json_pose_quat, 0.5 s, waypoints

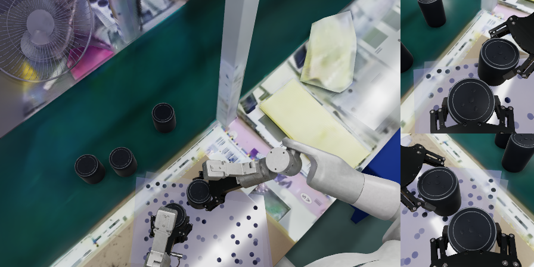R 370 -79 78, 44 65 -61, 83 -56 0, 69. L 371 26 77, 44 -65 -62, -83 -56 -1, 70. Camera 208 80 1021, 28 -27 -92, -69 -72 0
{"right": {"position": [0.370, -0.079, 0.078], "rotation": [0.205, -0.793, -0.422, -0.388], "gripper": 0.069}, "left": {"position": [0.371, 0.026, 0.077], "rotation": [0.203, 0.794, -0.424, 0.387], "gripper": 0.070}}

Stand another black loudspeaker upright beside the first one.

{"right": {"position": [0.370, -0.067, 0.066], "rotation": [0.206, -0.794, -0.421, -0.388], "gripper": 0.028}, "left": {"position": [0.368, 0.014, 0.065], "rotation": [0.206, 0.793, -0.423, 0.387], "gripper": 0.029}}
